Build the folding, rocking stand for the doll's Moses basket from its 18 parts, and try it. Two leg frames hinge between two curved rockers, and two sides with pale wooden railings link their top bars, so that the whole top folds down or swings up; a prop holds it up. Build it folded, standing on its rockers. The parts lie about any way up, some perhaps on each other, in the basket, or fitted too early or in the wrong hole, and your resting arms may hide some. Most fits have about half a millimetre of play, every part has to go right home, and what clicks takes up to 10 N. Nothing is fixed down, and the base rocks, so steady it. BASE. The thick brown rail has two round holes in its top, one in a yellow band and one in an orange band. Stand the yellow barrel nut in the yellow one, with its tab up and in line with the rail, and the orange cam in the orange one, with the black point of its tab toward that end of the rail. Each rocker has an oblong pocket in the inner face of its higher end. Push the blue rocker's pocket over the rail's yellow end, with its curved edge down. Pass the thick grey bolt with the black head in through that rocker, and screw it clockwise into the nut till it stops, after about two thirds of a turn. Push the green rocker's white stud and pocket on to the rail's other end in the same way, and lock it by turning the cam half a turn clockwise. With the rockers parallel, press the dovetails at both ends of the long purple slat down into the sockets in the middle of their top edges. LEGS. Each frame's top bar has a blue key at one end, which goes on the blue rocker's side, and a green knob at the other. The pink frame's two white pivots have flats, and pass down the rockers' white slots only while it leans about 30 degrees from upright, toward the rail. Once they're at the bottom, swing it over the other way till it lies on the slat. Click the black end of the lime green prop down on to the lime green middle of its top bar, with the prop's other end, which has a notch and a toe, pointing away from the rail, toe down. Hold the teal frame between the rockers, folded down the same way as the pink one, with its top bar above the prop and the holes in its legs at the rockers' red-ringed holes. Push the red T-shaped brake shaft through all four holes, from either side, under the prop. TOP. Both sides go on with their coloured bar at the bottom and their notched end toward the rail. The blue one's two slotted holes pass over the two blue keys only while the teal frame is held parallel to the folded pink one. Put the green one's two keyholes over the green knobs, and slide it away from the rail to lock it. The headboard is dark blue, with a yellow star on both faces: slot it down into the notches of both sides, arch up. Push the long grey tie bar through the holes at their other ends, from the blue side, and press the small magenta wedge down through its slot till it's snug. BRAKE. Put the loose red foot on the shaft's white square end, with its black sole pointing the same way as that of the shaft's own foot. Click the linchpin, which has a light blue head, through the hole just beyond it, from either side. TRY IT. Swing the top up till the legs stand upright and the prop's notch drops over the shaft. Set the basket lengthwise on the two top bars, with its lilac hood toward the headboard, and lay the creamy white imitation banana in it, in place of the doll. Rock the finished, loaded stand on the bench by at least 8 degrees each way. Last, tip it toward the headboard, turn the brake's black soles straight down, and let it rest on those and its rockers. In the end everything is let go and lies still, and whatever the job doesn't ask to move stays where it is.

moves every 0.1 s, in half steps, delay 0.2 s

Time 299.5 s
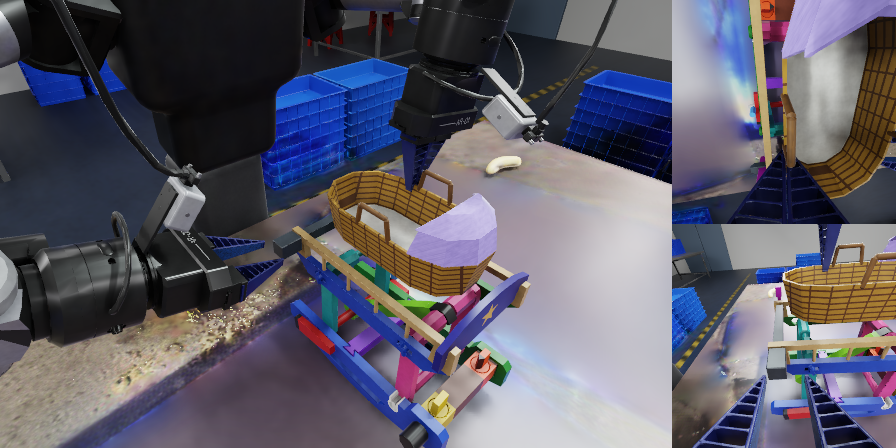C537 R478583348572525565566504425041e381532338 L522570361487598488426482435003e538516429

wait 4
L500502500
L501506498
L501508498
L501508498e500484503
L500508500501502498498e500480503
L506504499
L500504497
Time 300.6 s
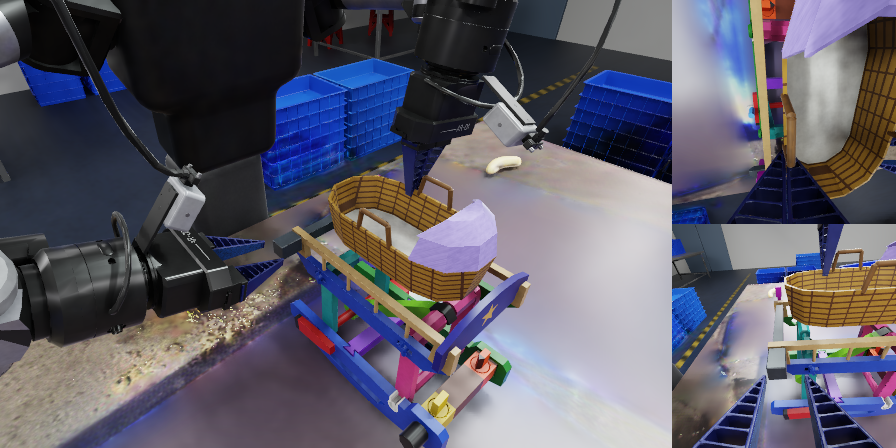C537 R478583348572525565566504425041e381532338 L523572361487598488427482434003e538515429

L497504497
L496506499
L497508500e500488503
L497508500e500486503
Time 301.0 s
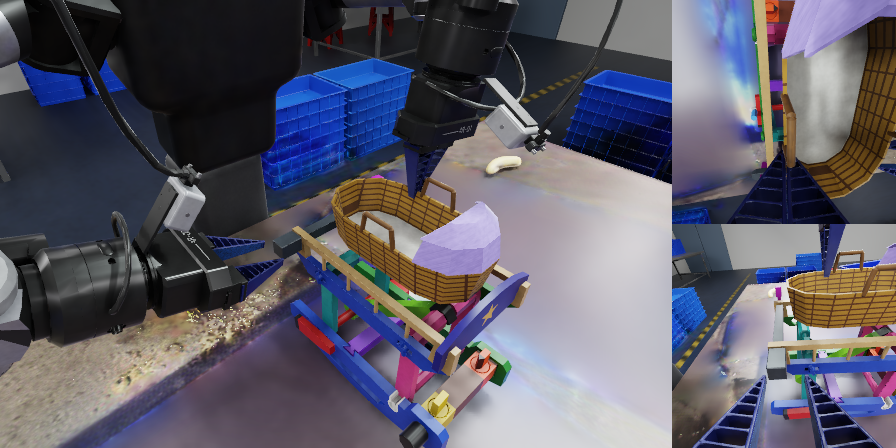C537 R478583348572525565566504425041e381532338 L523572361487598488427482434003e538514429

L503504500
hold
L498502499
L497506500
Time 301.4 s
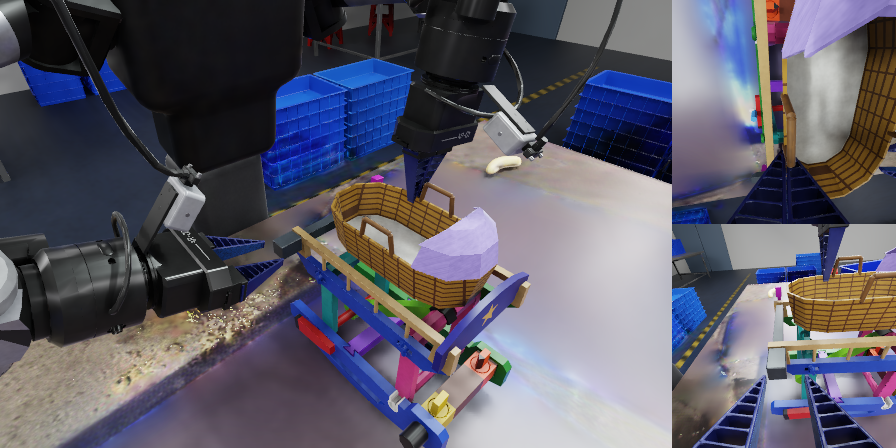C537 R478583348572525565566504425041e381532338 L523574361487598488427483434003e538513430

L497508500
L499508502e500490503
L500506500e500488503
hold
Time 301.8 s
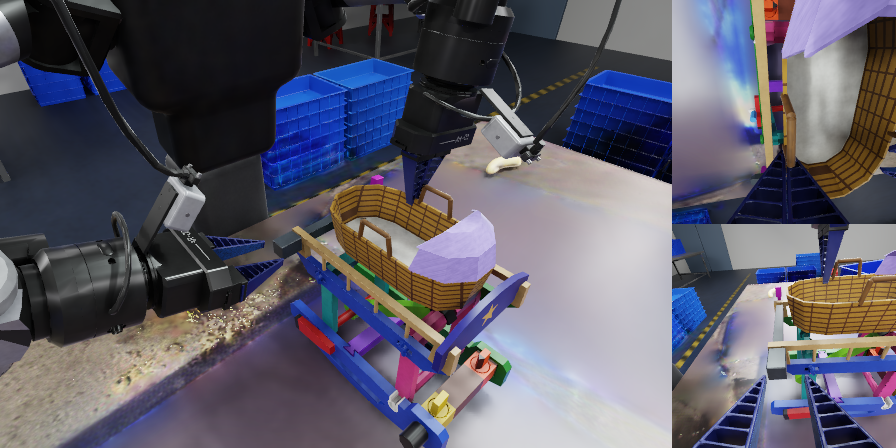C537 R478583348572525565566504425041e381532338 L523575361487598488427482434003e539513430

L498502499
L498504499
L497506500
L497508500
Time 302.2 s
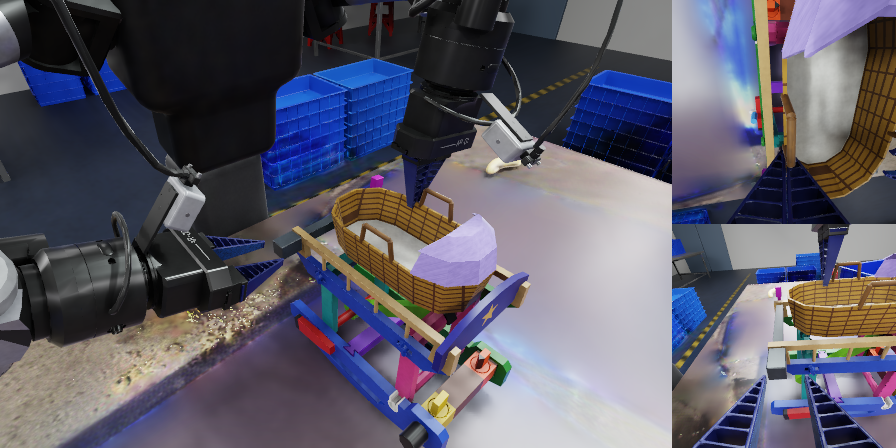C537 R478583348572525565566504425041e381532338 L523576360487598488427483434003e539512430

L499508502
L500506500
L500506500
L498506499
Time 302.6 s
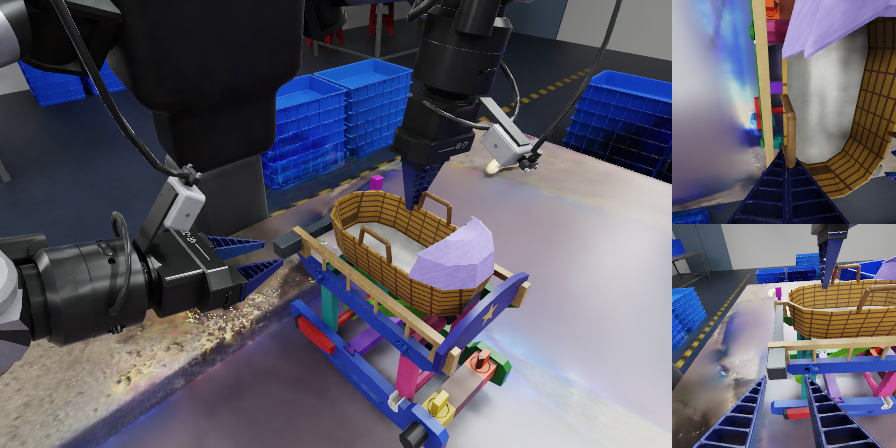C537 R478583348572525565566504425041e381532338 L523577361487598488426482435003e539513430

L498508499
L497508500
L497510500
L497506500
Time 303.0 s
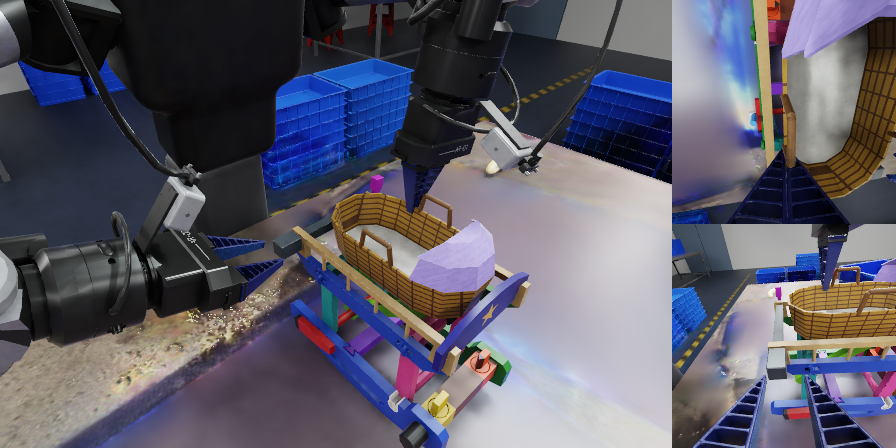C537 R478583348572525565566504425041e381532338 L523578360487598488427482434003e539513430

L497506500e500492500
L497508500
L500504500
L498504499
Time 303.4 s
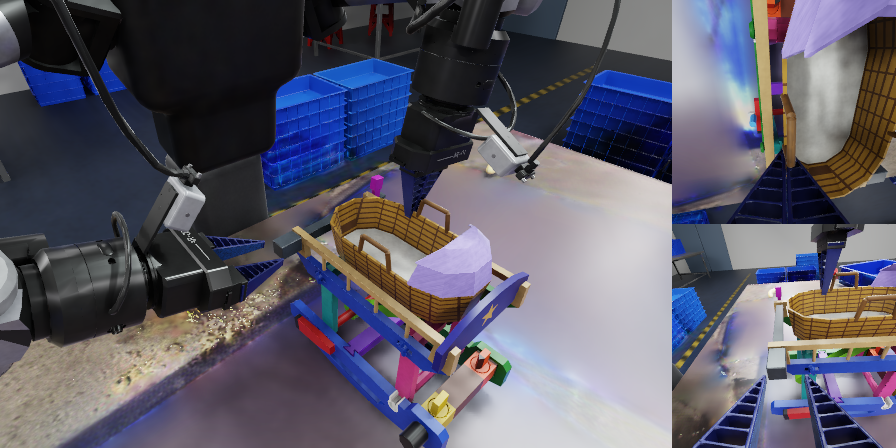C537 R478583348572525565566504425041e381532338 L523580361487598488427483434003e539514430

L498506499
L497504500
L497506500
L497506500
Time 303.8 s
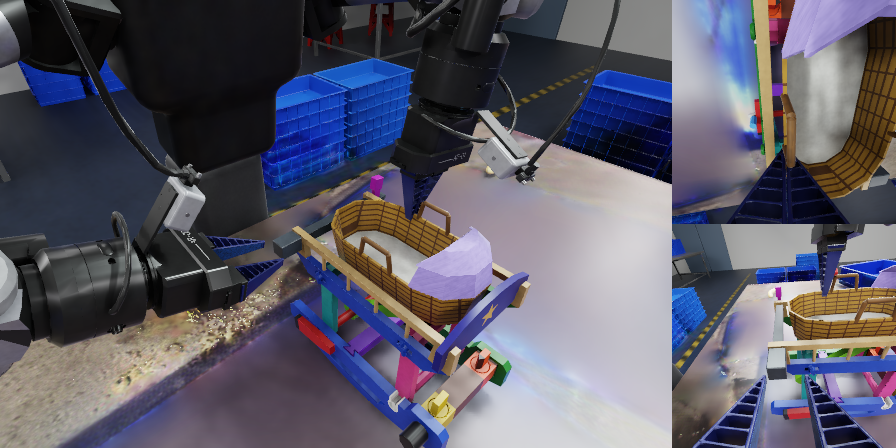C537 R478583348572525565566504425041e381532338 L523581360487598488427482434003e539513431

L499508502
L497508500
L500506500
L498502499
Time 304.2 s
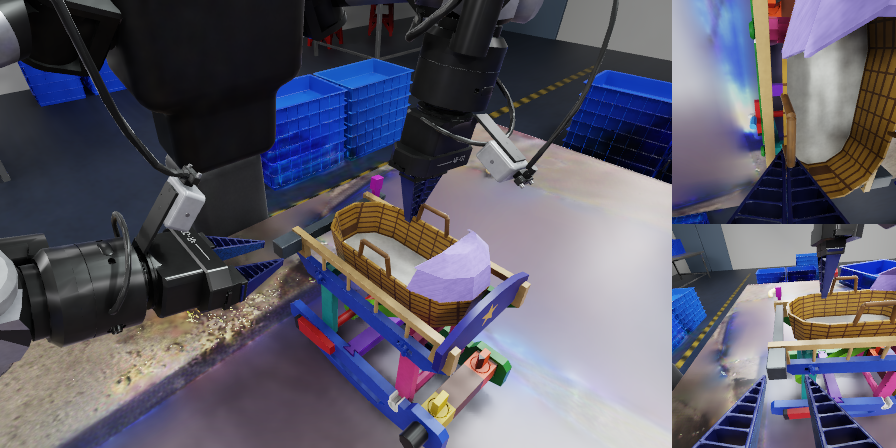C537 R478583348572525565566504425041e381532338 L523582360487598488427482434003e539514431

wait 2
L497502500500502500514
L497502500500502500509
L499502502500502500506
hold
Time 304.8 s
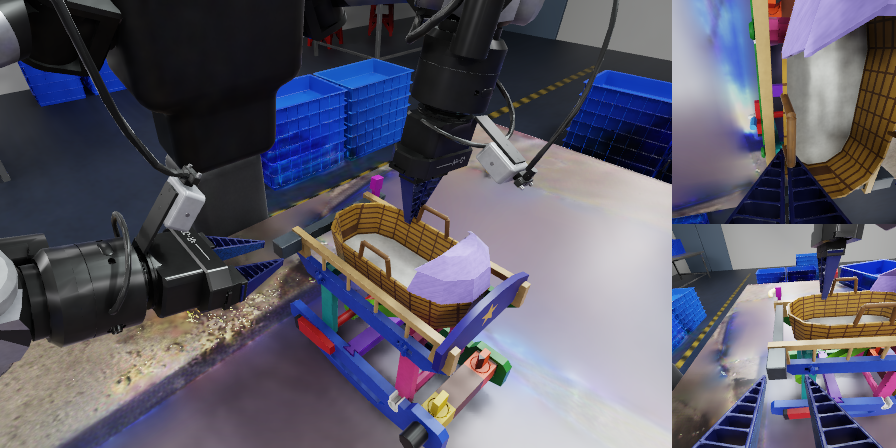C537 R478583348572525565566504425041e381532338 L523582360487598488426482435009e539514431

hold
hold
L503482503
L505466504
L507444503
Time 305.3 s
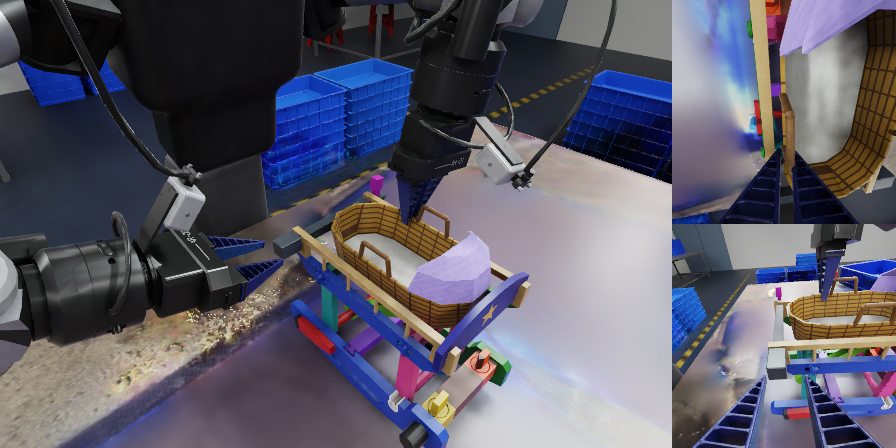C537 R478583348572525565566504425041e381532338 L523582361487598488426483435012e539514431

L510434503
L510442503
L506456502
L519488528500490497540
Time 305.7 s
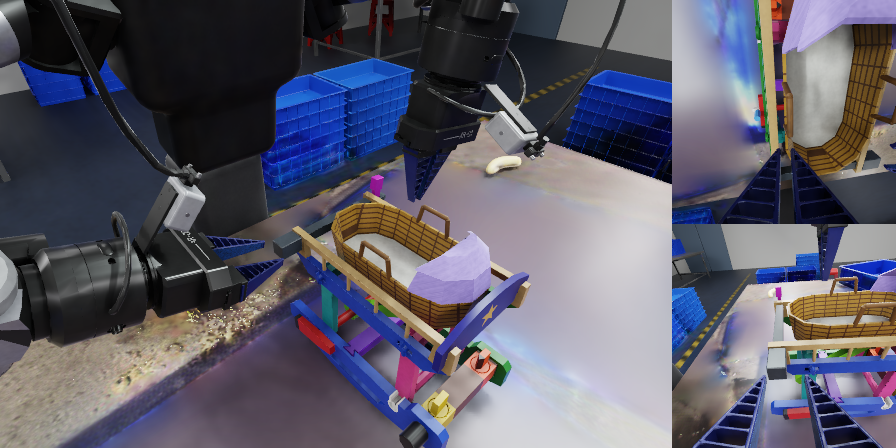C537 R478583348572525565566504425041e381532338 L524573362487599489426483435012e539510432

L534510550499484494540
L552534583503478490531
L558542600503474487512
L563544610503474487500
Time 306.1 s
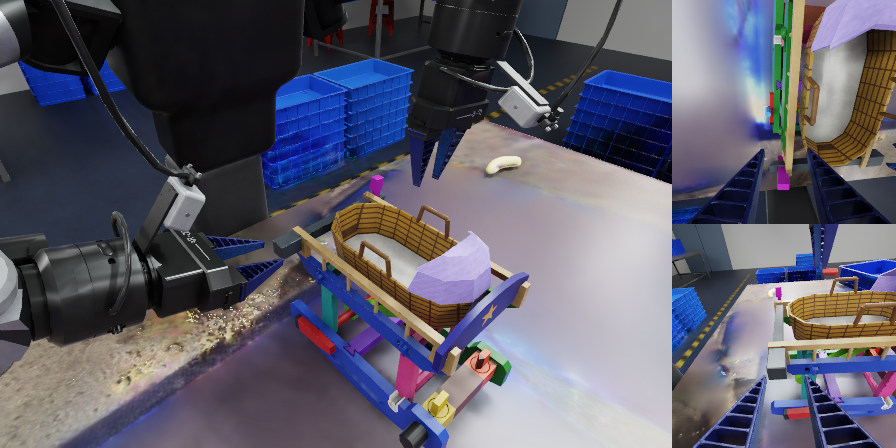C537 R478583348572525565566504425041e381532338 L530571369491599487431485429048e544508440

L559544609502476488500
L560544607503474487500
L560544607503472487500
L560544607502474488500e510512600
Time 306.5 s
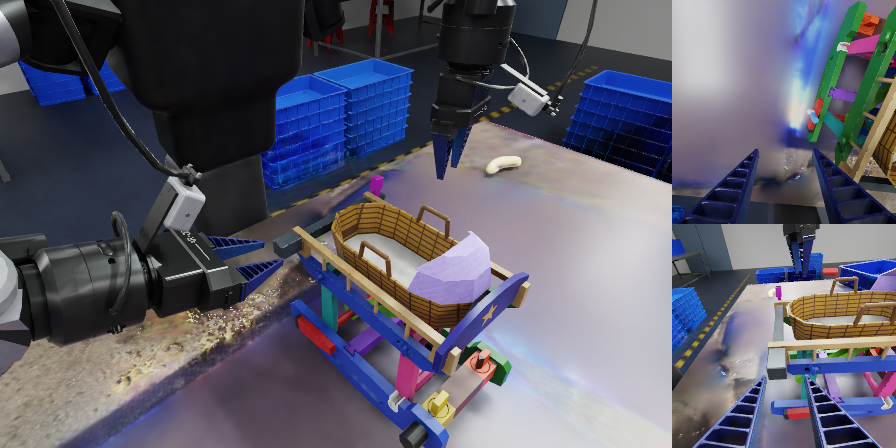C537 R478583348572525565566504425041e381532338 L543579390503599487446491416055e552508461

L560544610502474488500e502512597
L557542608502472488500
L559542606503472487500
L560544607504472488500
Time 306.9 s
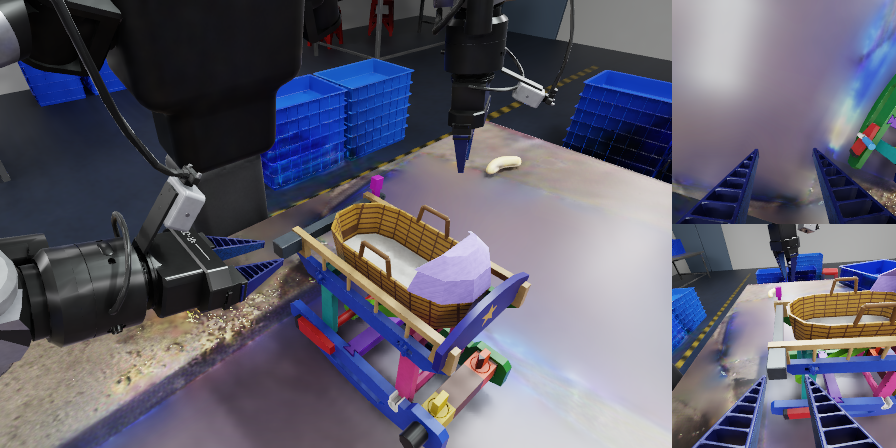C537 R478583348572525565566504425041e381532338 L558589414517598490466496406055e553508483

L559544609503472490500
L560542610502470488500
L560544610503470487500
L560544610503472487500
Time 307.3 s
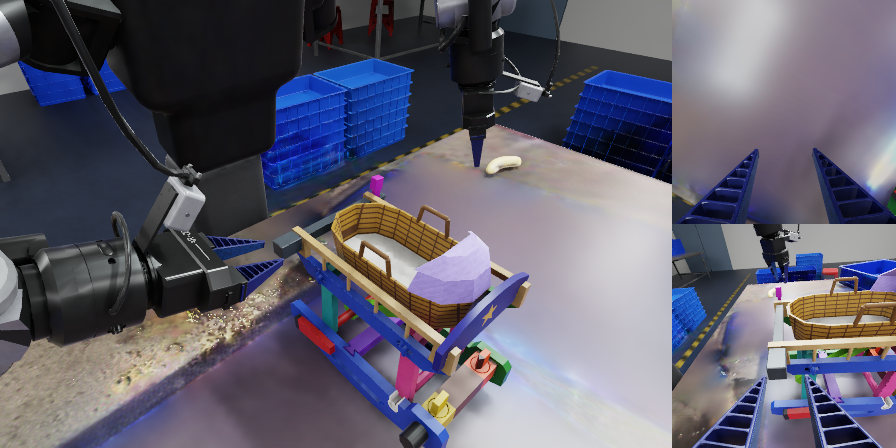C537 R478583348572525565566504425041e381532338 L570596433526596495483499402055e549506496

L560544610503472490500
L560542610503470490500
L563540610503470487500
L564542613503470487500
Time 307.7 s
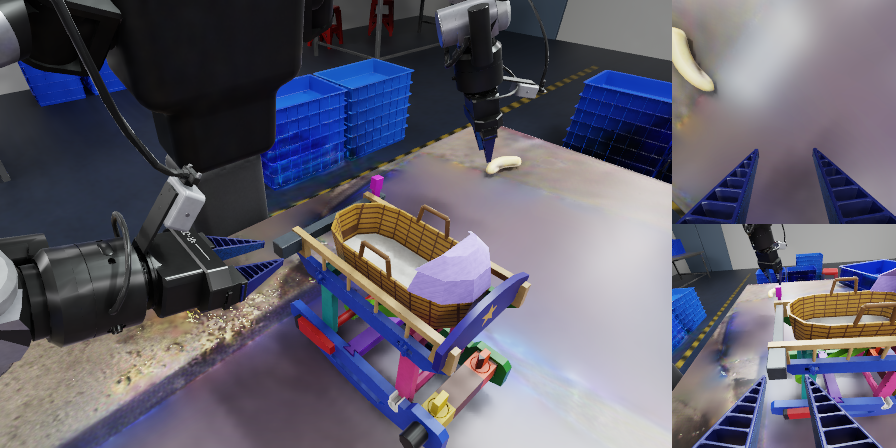C537 R478583348572525565566504425041e381532338 L584606457536593503505501400055e544504506

L564542613503470487500
L565540614503470487500
L565540614503470487500
L551534593503476490500
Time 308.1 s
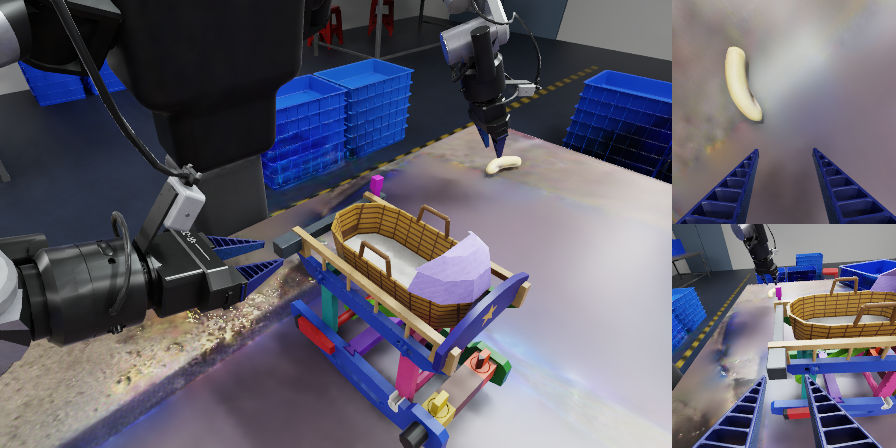C537 R478583348572525565566504425041e381532338 L596614476543590511523500403055e543504509

L537526568502482494500
L521512532500490497500
L507504513
hold
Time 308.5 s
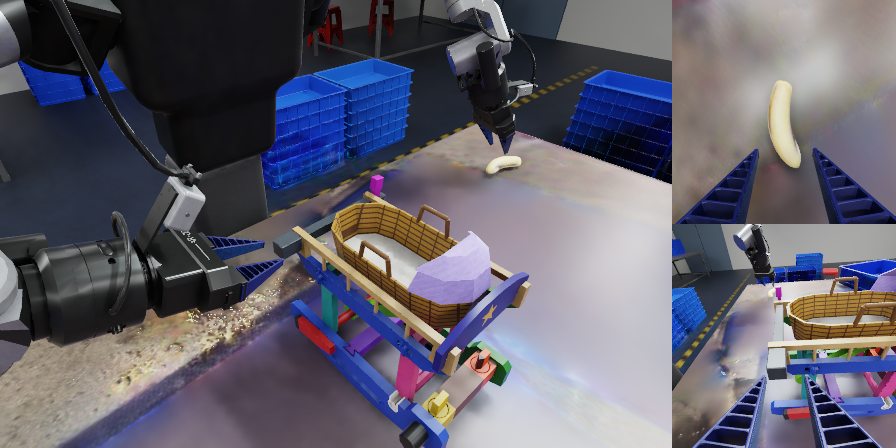C537 R478583348572525565566504425041e381532338 L606620493546587519538500408055e544506508

hold
hold
L499510502500492500500
L497520503501484498500
L512542510501488498500
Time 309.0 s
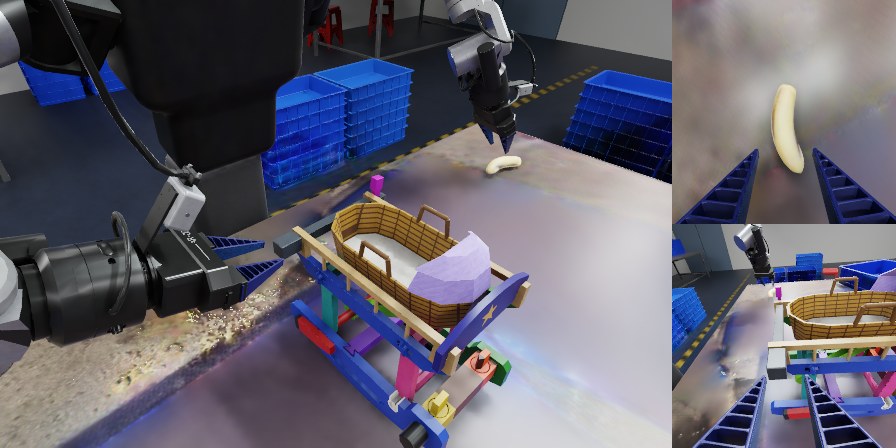C537 R478583348572525565566504425041e381532338 L606620492546587519539499408055e544507508

L529558518
L529552521
L522536518
L514522508
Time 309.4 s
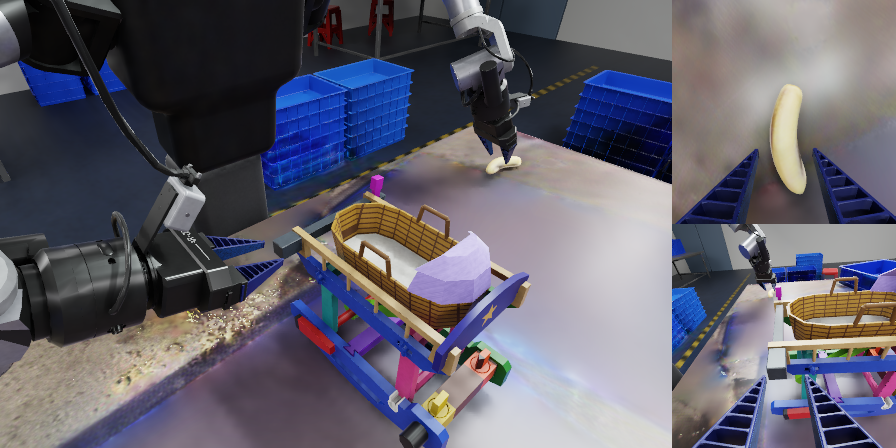C537 R478583348572525565566504425041e381532338 L609629494545587522545499411055e548513504

L508512506
L503504503502500501460
L500502503502500501460
L502500501500500500460
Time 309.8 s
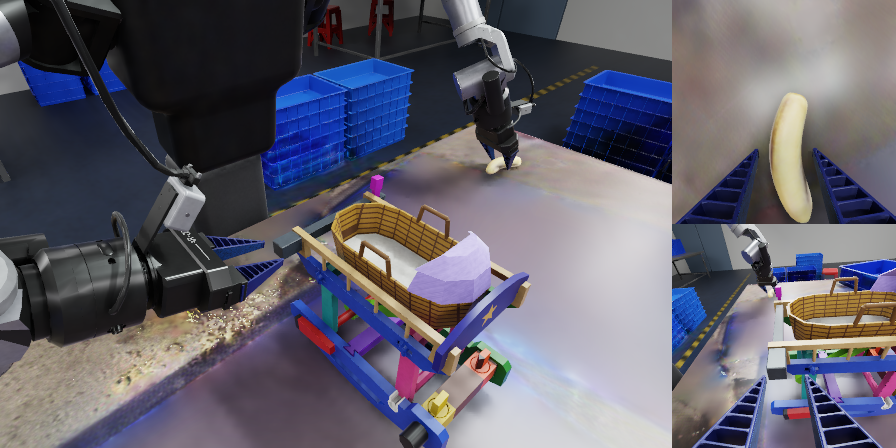C537 R478583348572525565566504425041e381532338 L611634496545587522545500411043e549517502

L503498500500500500470
L501498498500500500470
L501500498500500500470
hold
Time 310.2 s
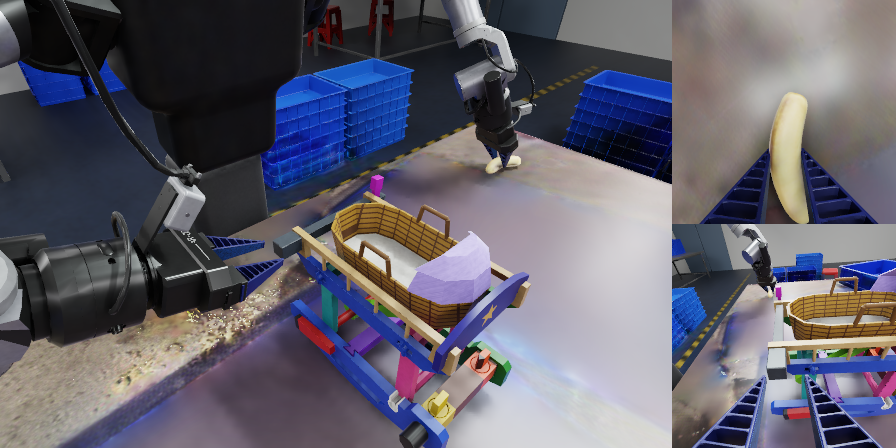C537 R478583348572525565566504425041e381532338 L611634496545587523545500411030e549517502

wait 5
L500478500
L500456500
L495430491498502499490
L486420476498506499490
L470408448498514499490
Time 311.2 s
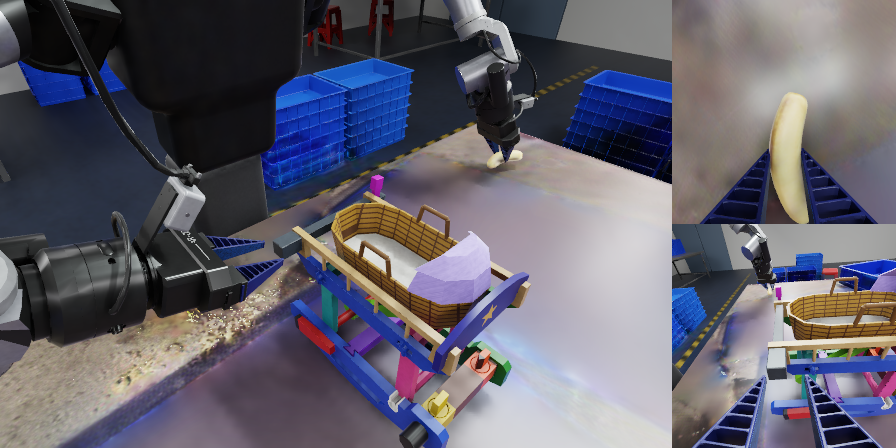C537 R478583348572525565566504425041e381532338 L611628496544587523545500411030e548513504

L455402425500518500490
L444404407497522500490
L441412401497524500490
L436420400498526499490
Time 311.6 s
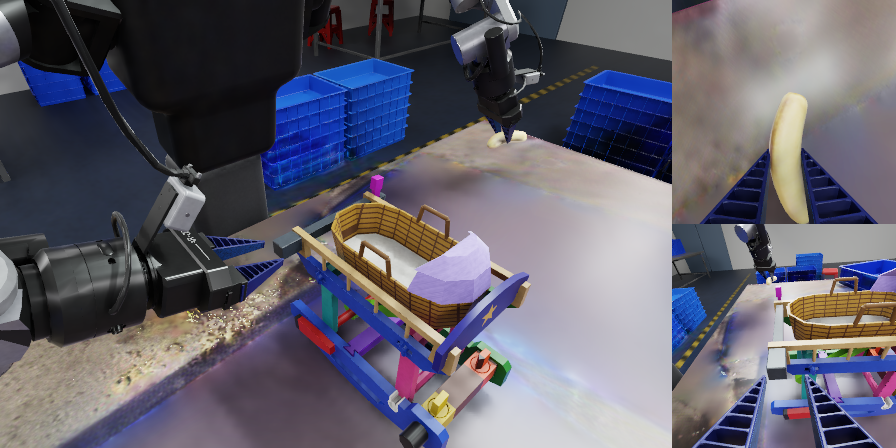C537 R478583348572525565566504425041e381532338 L603607483547587518535500406030e542502510

L436422397498528499490
L433426395498528499490
L434430393498526499490
L431436391500528500490
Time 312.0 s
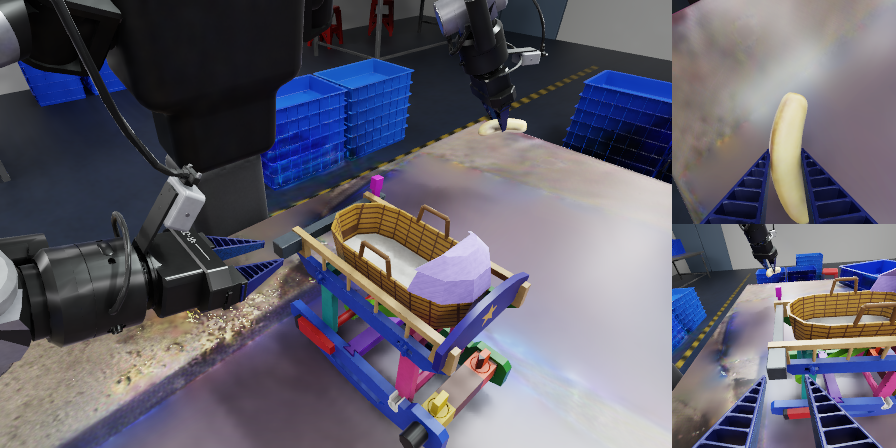C537 R478583348572525565566504425041e381532338 L591593466549587510519500402030e539498511

L432438389498530499490
L431442388498530499490
L431444388498528499490
L429448387498528499490
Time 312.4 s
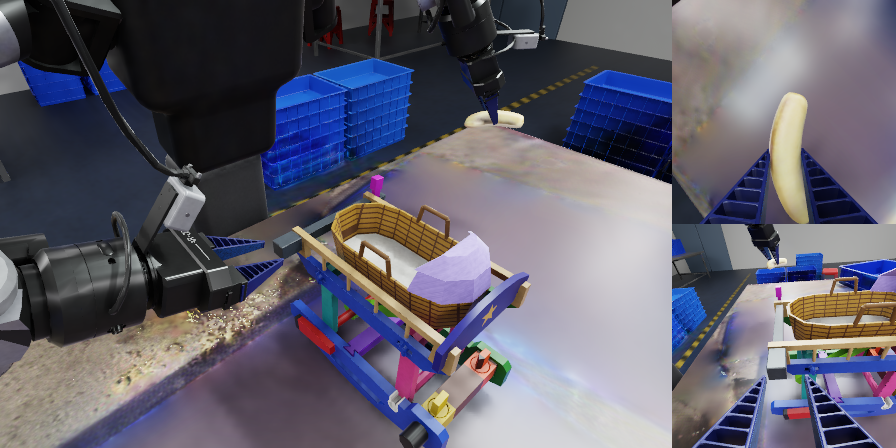C537 R478583348572525565566504425041e381532338 L577580444550587501500501400030e543500505

L429450387497530497490e546554404
L428456386497530500490e539558390
L425462383497528503490e526542378
L423462382497528500490
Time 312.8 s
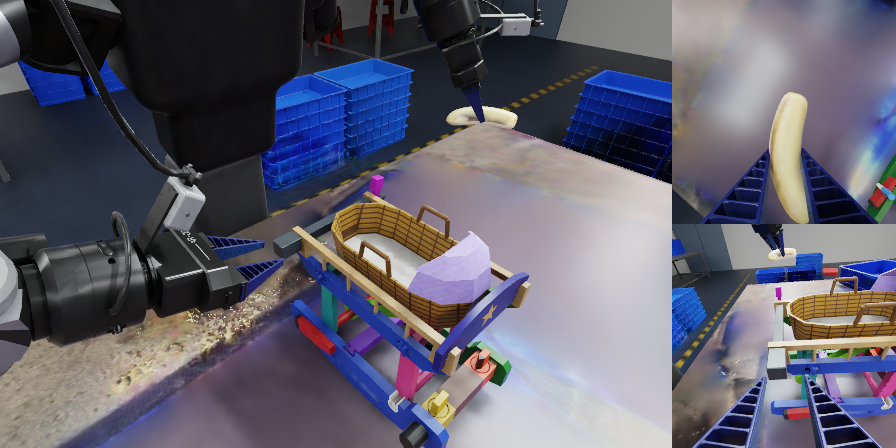C537 R478583348572525565566504425041e381532338 L563570422550586491480501402030e551505488

L429464387498528499490
L428472386498528499490
L429476384498528499490
L426484384498528499490e463480399
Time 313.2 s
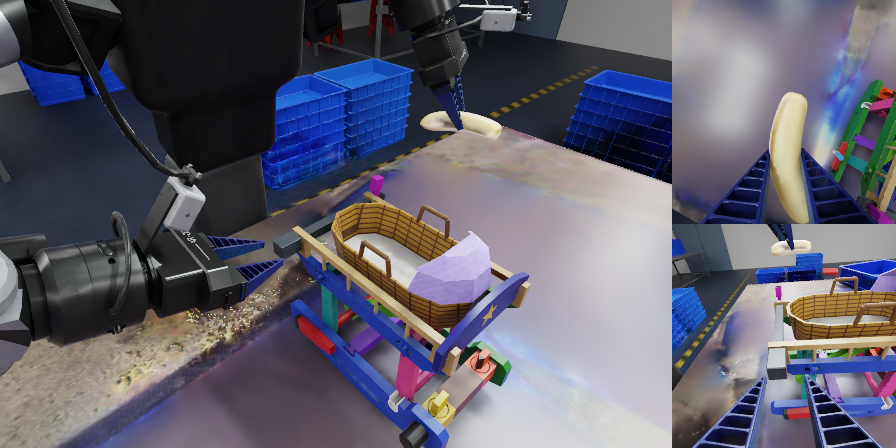C537 R478583348572525565566504425041e381532338 L545563395545587479457500409030e552510460

L428488386498528499490e456474408
L428496386500528497490
L429504384500528500490
L431526388500526500490
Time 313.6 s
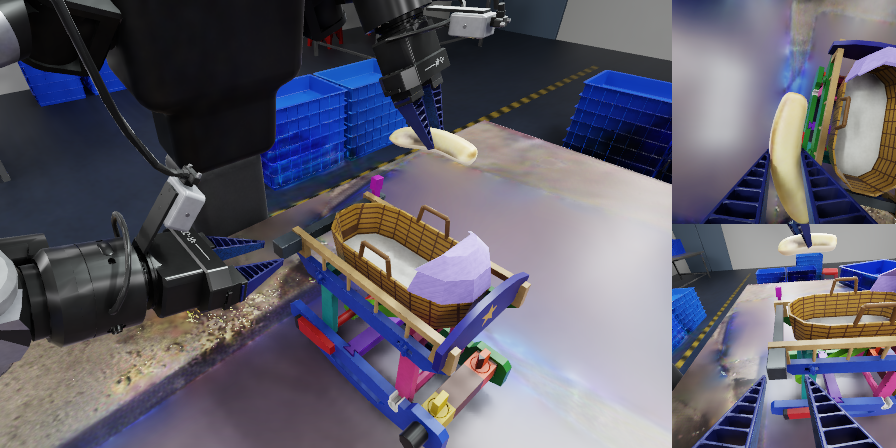C537 R478583348572525565566504425041e381532338 L531561374541586470441500419030e545509442

L434542393498524499490
L455556431500516500490e463510457
L480558464500508500490e482510481
L500534487
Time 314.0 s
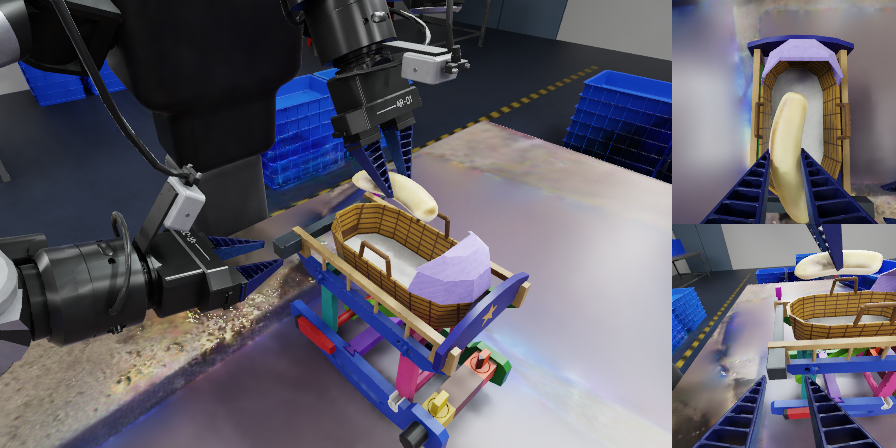C537 R478583348572525565566504425041e381532338 L515569351534586462426500433030e535511426

L498514496
hold
hold
hold
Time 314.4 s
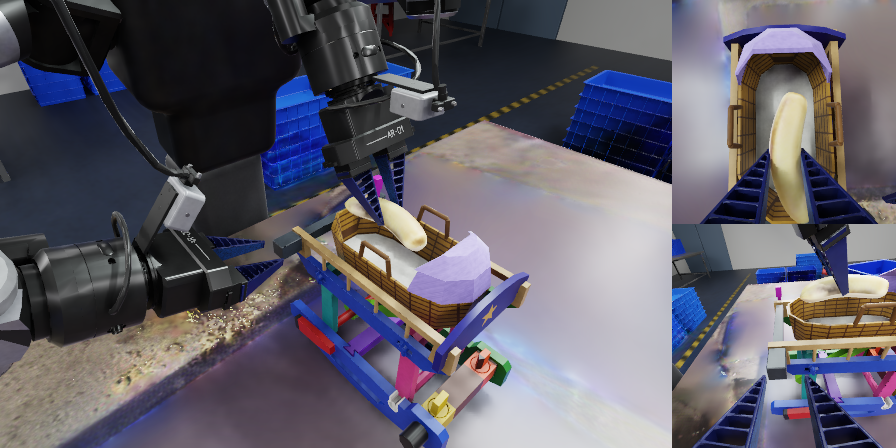C537 R478583348572525565566504425041e381532338 L515573349534586462425501434030e533513424

L504526498499498502490
L504550498
L503564503
L503562500500500503490
L502538501
L500512503
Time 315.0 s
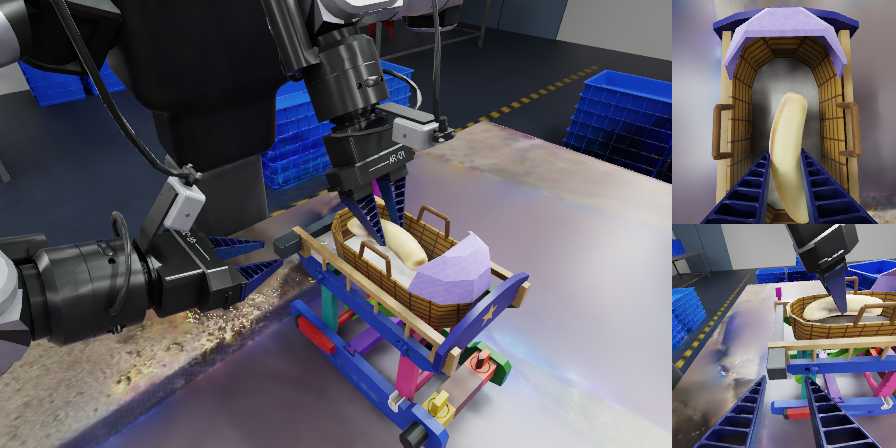C537 R478583348572525565566504425041e381532338 L516584349533586461426499433030e534517424

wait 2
L498502499
L498504499
L497506500
L499510502
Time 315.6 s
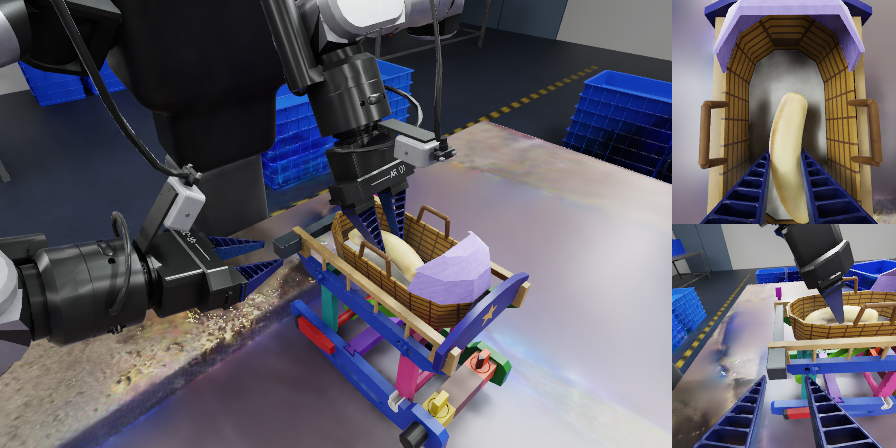C537 R478583348572525565566504425041e381532338 L516586349533586462426499433030e534519425

L497510500
L497510500
L500508500
L502508501
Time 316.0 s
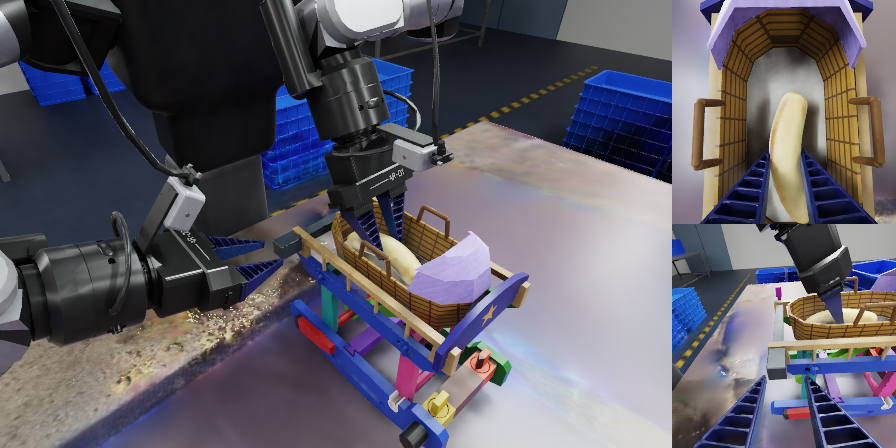C537 R478583348572525565566504425041e381532338 L516587349533586462426499433030e534520424

L500508500
L500506500
L500504500
hold
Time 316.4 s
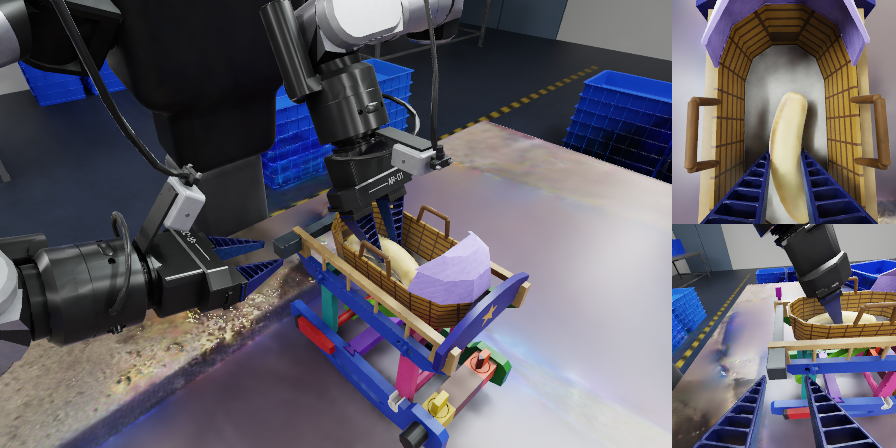C537 R478583348572525565566504425041e381532338 L516588349533586462425499433030e534520424

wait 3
L500500500500500500514
L500500500500500500512
L500500500500500500510
hold
hold
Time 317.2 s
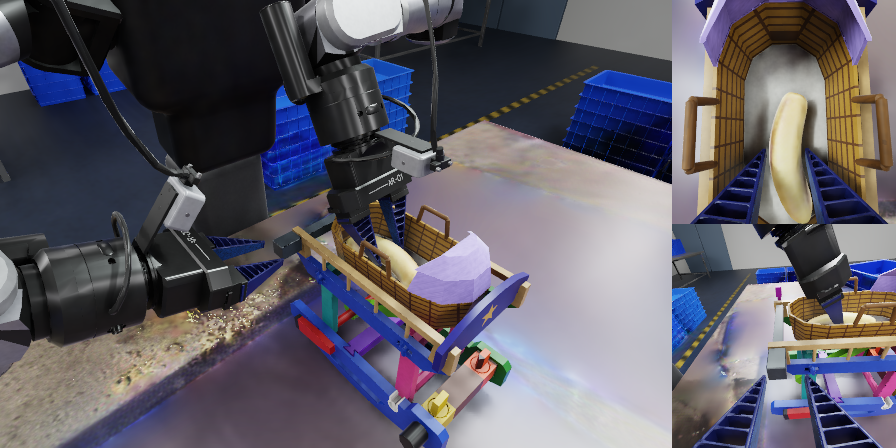C537 R478583348572525565566504425041e381532338 L516588349533586462426499433041e534520424

hold
R507486495513506503540 L495488506
R513474493526514506540 L490474512
R519478489539522508526 L483456517
R522486489548526510508 L482446519
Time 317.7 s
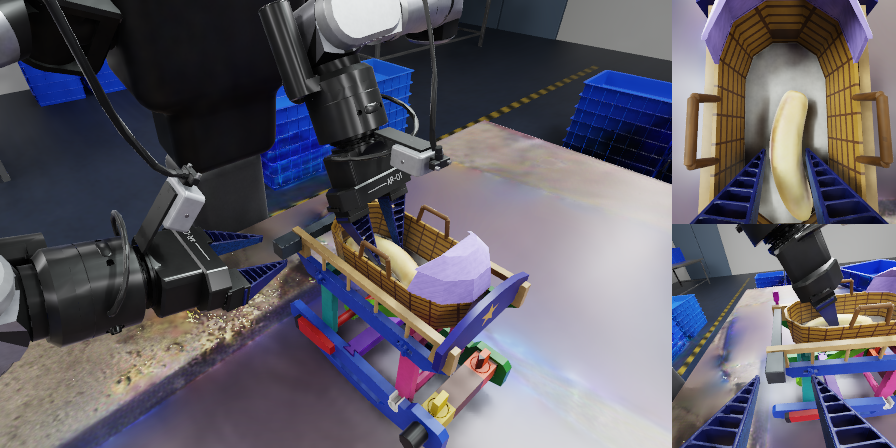C537 R480580347575520563562513423073e381532338 L515587350533587462426499433041e534519425

R523496488552528511500 L479444519
R524502486552528511500 L481444521
R522506489552526511500 L483454517
R523506490554526510500 L488464511
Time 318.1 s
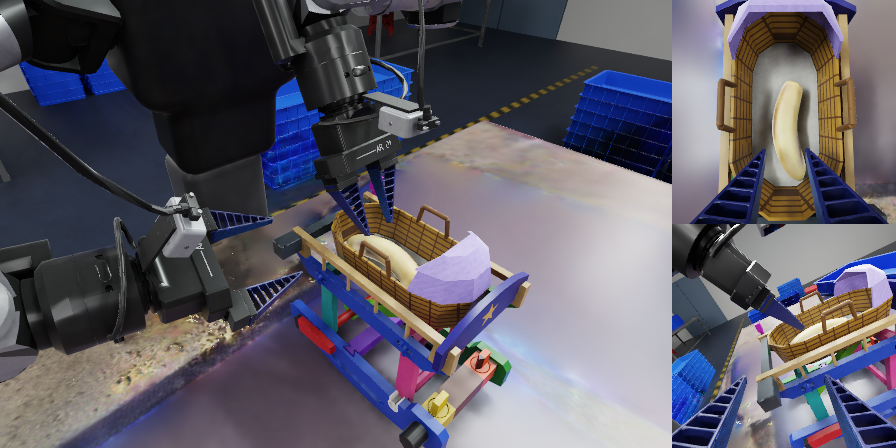C537 R484578344584506553546542422080e380535339 L512578354533587462426499433041e535515425

R523510490552526511500 L501456521498502512460e524462534
R523512490552526511500 L512440530496504525460e546462565
R523512490551526510500 L531462545489508542473
R522514492552526509500 L531504563488512560492
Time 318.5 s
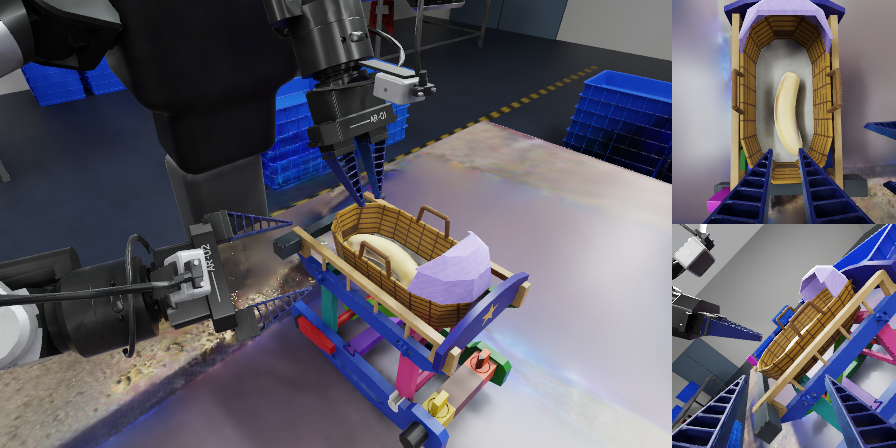C537 R490579340594496533525576440080e378540341 L511568359525589461426492434008e540511434

R523518490554526510500 L541544577493510563500
R523520490552526511500 L536558573491512562500
R525524492551526510500 L535572569492508558500
R525528492552526509500 L535574559493504551500
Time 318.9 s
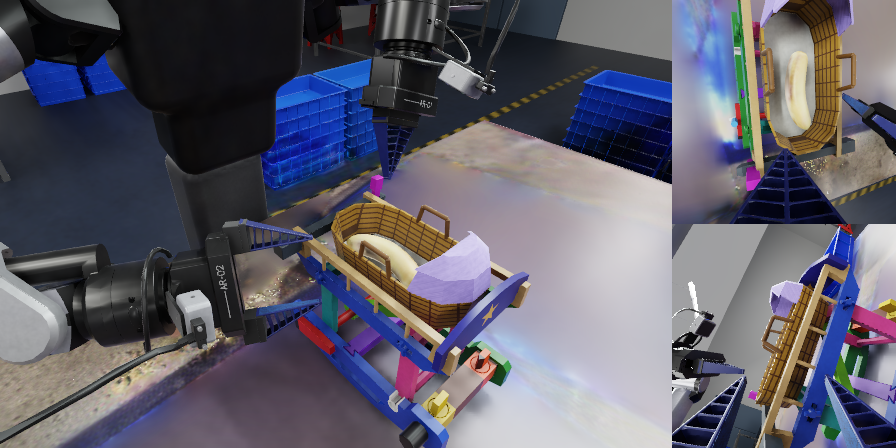C537 R494583337599495511508595469080e375545344 L517573372480586454431454445000e553519461

R519534495541520507500 L530580552494504546500e495578573
R512534497529514505500 L532584549495504545500e488584550
R507520498516508503500 L529598547496504543500
R502504501e497514507 L529610544496504540500
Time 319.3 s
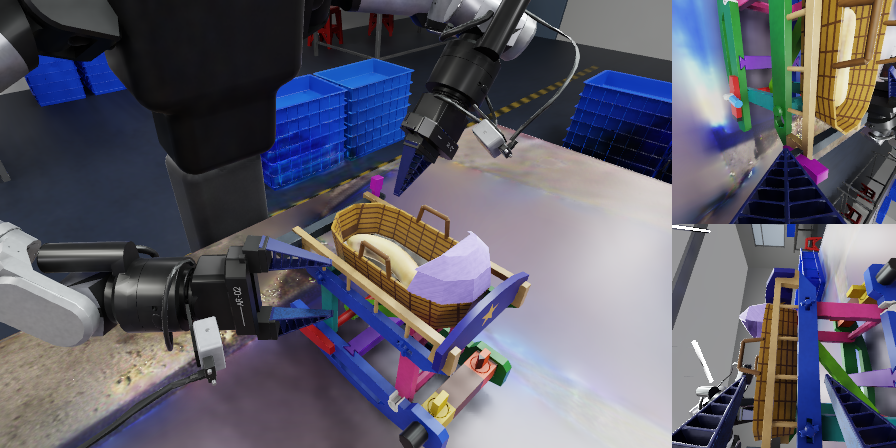C537 R498590335600500495500600498080e374550346 L522589383449571452448430452000e554534478

L519598531499502527500
L515576517500498516500
L505534504499500507500
L502512504
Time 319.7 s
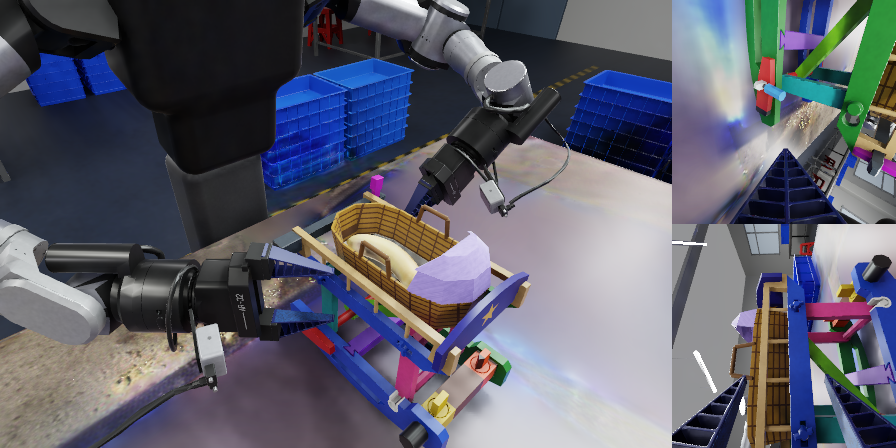C537 R498590335600500493500600500080e374552348 L526606389436559452461420455000e551547480

hold
L500496497
L500496497
L500496497
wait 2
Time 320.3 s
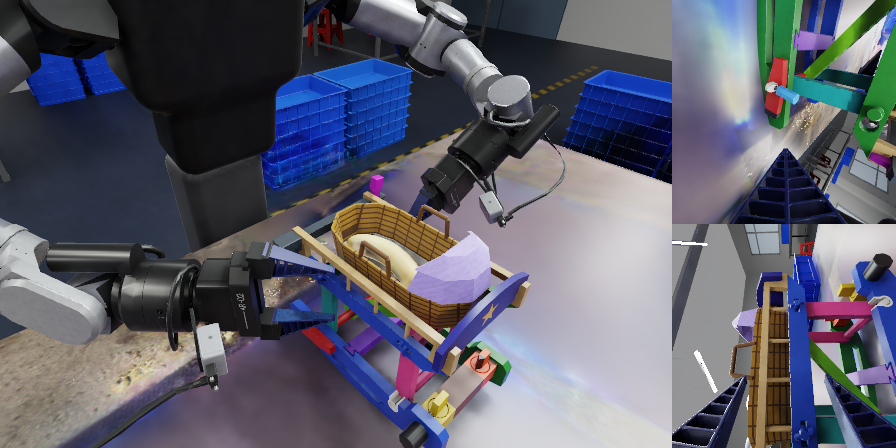C537 R498590335600500494500600500080e374552348 L526610390434558452462420454000e550550478

hold
R527500498
R552500496
R553498494
R541500494
R525502497
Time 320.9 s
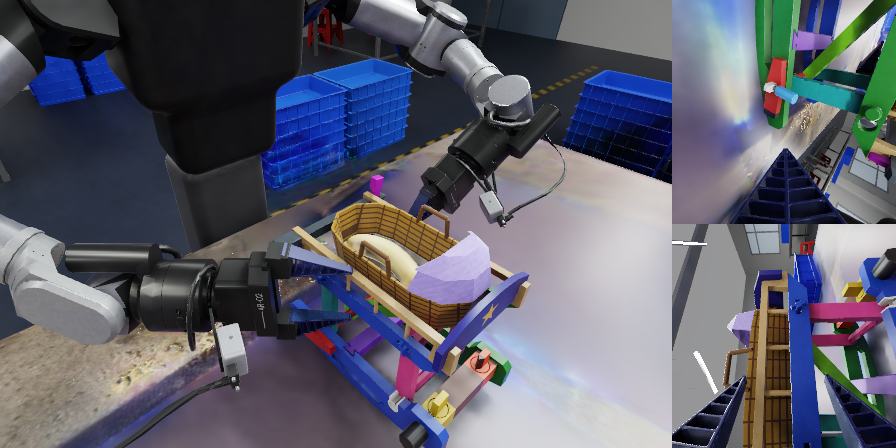C537 R506590335600499494501600500080e378555347 L526609389434558452462419454000e550550478

R515502497
R505504497497500500460
R501504498497500500460
R498502499500500500460
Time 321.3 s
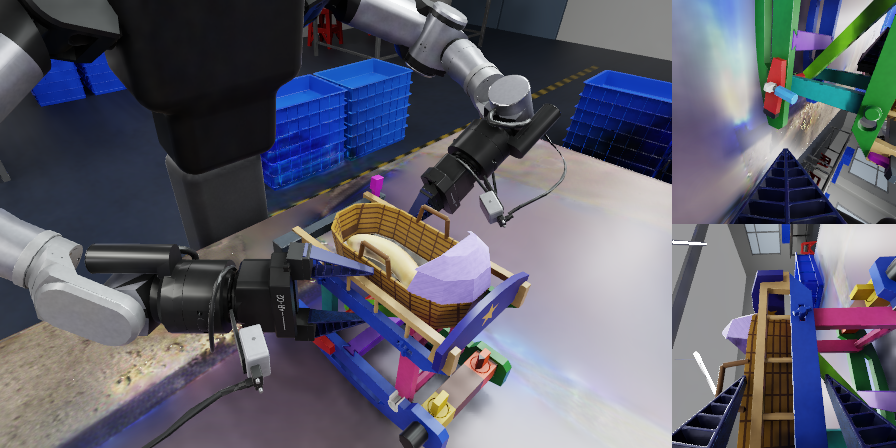C537 R510590334600499494501600500074e382556347 L526609389434558452462419454000e550550478

R498500499500500500460
R498500499500500500460
R498500499500500500460
hold
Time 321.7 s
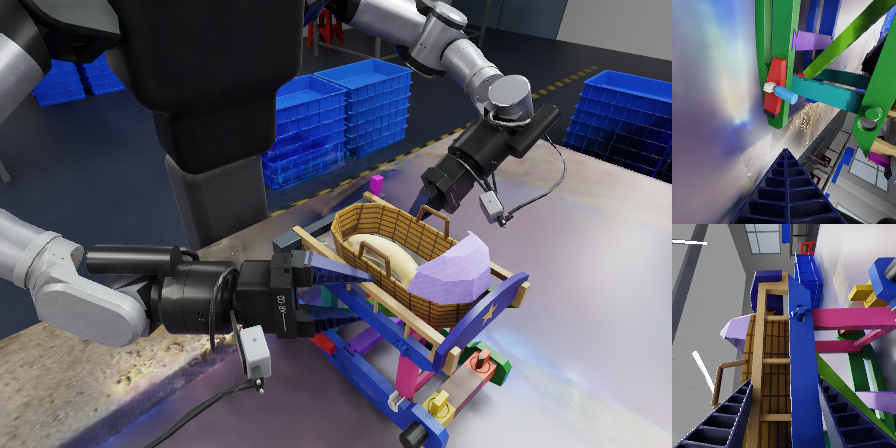C537 R510590334600500494500600500061e382556347 L526609389434558452462419454000e550550478

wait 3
R504500495503500503490
R509502492506500505490
R517502483510500510490
R520500478513500513490
R523498475514500514490
